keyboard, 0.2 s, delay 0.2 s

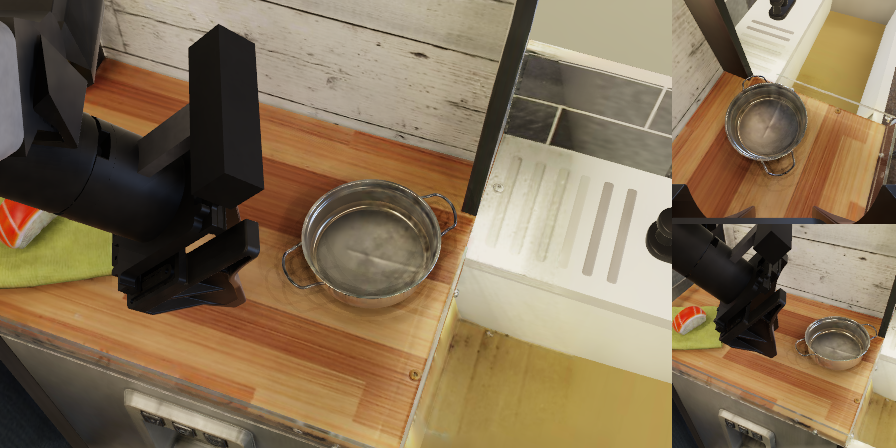R -73 547 289, 69 72 9, 9 3 -100, 49. Camera 596, 0 86 50, 100 0 0

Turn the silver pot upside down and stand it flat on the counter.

> d2 s5 i1 q4 l7
